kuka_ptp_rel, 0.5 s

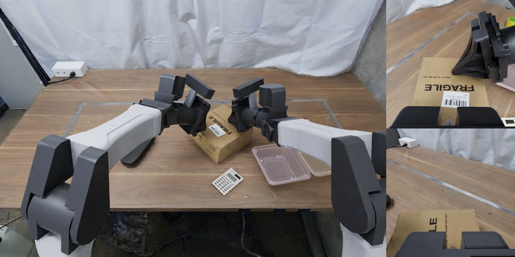R joints 9 119 83 10 -24 -11, 554 -100 97, 74 53 -41, 57 -82 -1, 0. L joints -20 120 98 -16 26 19, 501 -6 118, 50 -66 -56, -79 -61 1, 0. Camera 9 21 638, 69 1 -73, 0 -100 -1

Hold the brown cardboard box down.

R: PTP_REL {A1 -0.01, A2 -0.03, A3 -0.33, A4 0.33, A5 -0.28, A6 -0.18}
L: PTP_REL {A1 -0.07, A2 0.05, A3 -0.01, A4 0.04, A5 -0.08, A6 -0.06}
